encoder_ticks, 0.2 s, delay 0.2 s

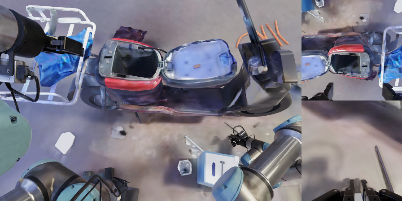R joints 44 21 77 -185 -54 86, 509 -384 22, 39 43 -81, 74 -68 0, 16. L joints 73 -127 111 -102 -82 -15, 366 334 1048, 49 -1 -87, 1 100 -1, 87. Camera 93 28 1397, 41 16 -90, 17 -98 -9
2552,2287,2921,-60,1432,3027,16,2876,598,3308,889,1110,1878,87

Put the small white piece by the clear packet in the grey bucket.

2531,2271,2965,-90,1378,3025,16,2876,598,3308,889,1110,1878,87
